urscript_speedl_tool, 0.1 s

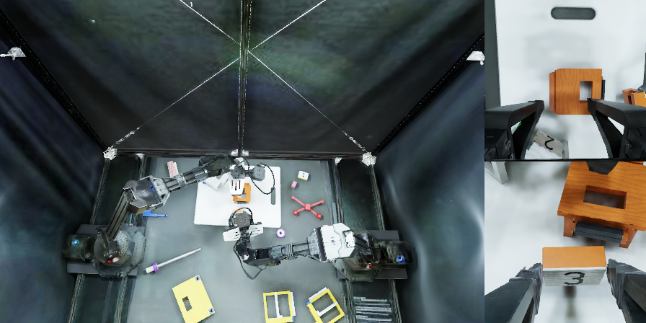R 14 1188 316, -18 49 86, 98 0 21, 39. L 21 1174 436, 22 98 -2, -3 -2 -100, 55. Camera 1254, 2 91 42, 100 -3 0

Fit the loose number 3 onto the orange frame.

speedl(in_tool([0.021, -0.100, 0.105, -0.52, -0.07, 0.30]), a=5) # right
rq_move(255) # right
speedl(in_tool([0.000, 0.000, 0.000, 0.00, 0.00, 0.00]), a=5) # left
rq_move(30) # left
